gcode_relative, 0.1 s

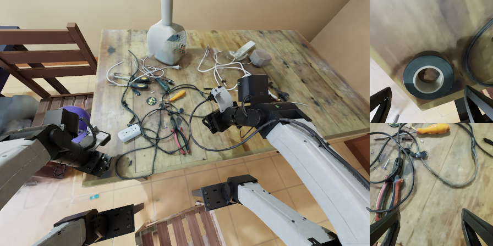R 268 -202 143, 51 22 -83, 40 -92 0, 77. L 199 242 44, 3 1 -100, -49 -87 -2, 92. Camera 49 1 566, 43 -19 -88, -21 -97 11

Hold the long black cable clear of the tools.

T1 G91 G1 X0.0 Y0.0 Z0.0 A0.0 B0.0 C0.0 S75.8
T2 G91 G1 X7.6 Y-10.9 Z11.6 A-0.3 B-0.3 C2.5 S92.0
